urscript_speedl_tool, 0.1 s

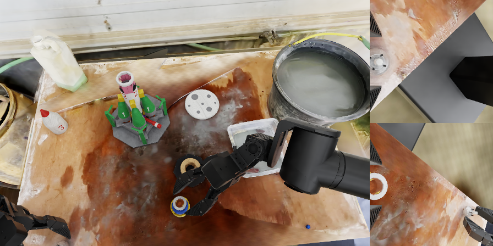R -3 652 93, -61 70 -37, -54 -3 84, 51. L -344 734 -14, 40 87 -29, -60 0 -80, 62. Camera 761, 0 90 44, 100 0 0

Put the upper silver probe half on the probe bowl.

speedl(in_tool([0.008, -0.004, -0.021, 0.00, 0.00, 0.00]), a=5) # right
rq_move(132) # right
speedl(in_tool([-0.003, -0.003, 0.003, 0.00, 0.00, 0.00]), a=5) # left
rq_move(108) # left
